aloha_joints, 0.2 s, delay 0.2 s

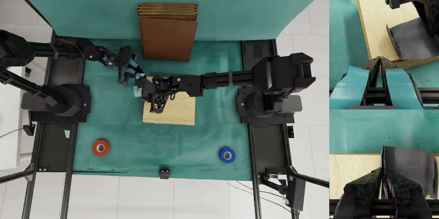R joints -3 22 1 6 40 -2, 6 67 95, -5 46 -88, 100 -5 -9, 3. L joints 41 3 48 86 -48 -47, 116 98 100, -27 -82 -50, -95 31 1, 0. Camera -162 16 794, 17 -2 -98, 0 -100 2
[0.713, 0.059, 0.829, 1.507, -0.836, -0.812, 0.00, -0.053, 0.388, 0.011, 0.105, 0.692, -0.033, 0.05]

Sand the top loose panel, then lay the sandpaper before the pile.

[0.650, 0.170, 0.704, 1.556, -0.838, -0.831, 0.01, -0.053, 0.388, 0.011, 0.105, 0.693, -0.033, 0.00]
